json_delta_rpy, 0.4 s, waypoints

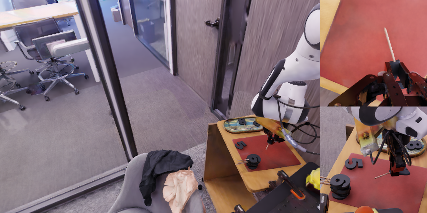R 387 -274 48, 0 2 -100, 100 7 0, 18. Camera 64 439 839, 71 -31 -64, -47 -88 -10

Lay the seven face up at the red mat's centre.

{"arm": {"position": {"x": -4.8, "y": 34.0, "z": -7.6}, "rotation": {"roll": -1.1, "pitch": 0.4, "yaw": -35.5}, "grip": 0.00}}
